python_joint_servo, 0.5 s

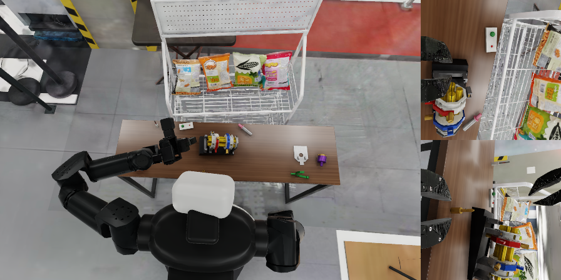R joints 166 -155 -82 -87 -19 -28 -75, 271 26 32, 96 22 -18, 23 -97 0, 29. L joints -58 61 -77 -135 128 -1 62, 424 95 186, 50 -27 -82, 6 -94 35, 20. Camera 4 -26 1327, 35 2 -94, 5 -100 -1
right.servo_j([2.895, -2.703, -1.439, -1.513, -0.337, -0.485, -1.306])
right.gripper.move(0.029)
left.servo_j([-1.012, 1.071, -1.352, -2.353, 2.239, -0.019, 1.090])
left.gripper.move(0.020)

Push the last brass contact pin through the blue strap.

right.servo_j([2.848, -2.726, -1.424, -1.473, -0.387, -0.505, -1.295])
right.gripper.move(0.030)
